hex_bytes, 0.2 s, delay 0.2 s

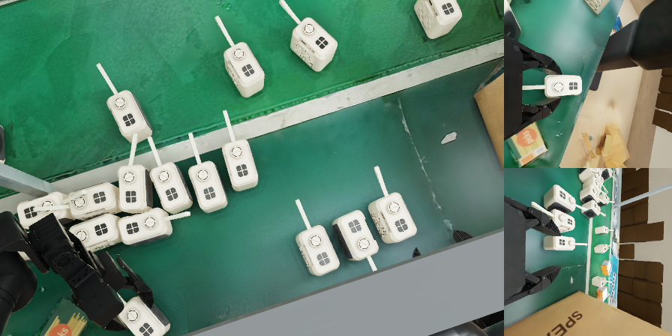R 318 1014 30, -34 50 80, 92 -1 40, 71. L -213 1077 -94, 37 78 -50, -76 -5 -65, 53. Camera 1150, 0 99 16, 100 0 0

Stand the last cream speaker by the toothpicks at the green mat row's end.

8008008008008008003ED82D80A755800800800E08
